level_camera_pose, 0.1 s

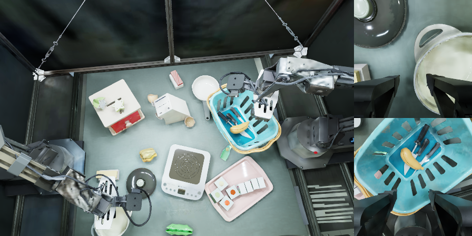R 245 675 306, -1 100 1, 26 -1 97, 44. L -239 833 30, -3 100 2, 1 2 -100, 37. Camera 878, -2 93 38, 100 2 0
R561669326499600501526499597044 L440708257497600502501502400037

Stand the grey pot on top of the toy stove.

R561669326499600501526499597045 L442708257500600500501500400035
